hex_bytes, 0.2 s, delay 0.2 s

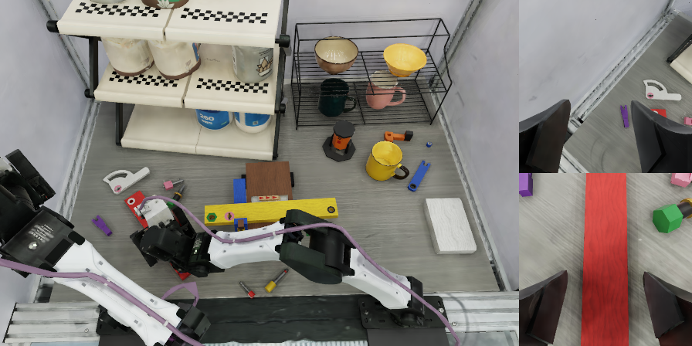R -261 916 385, -56 51 66, 77 1 64, 80. L -461 599 343, -63 32 71, 75 0 66, 64. Camera 953, -1 85 53, 100 1 0

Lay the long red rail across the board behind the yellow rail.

80180383B800800800374800800800800800800611
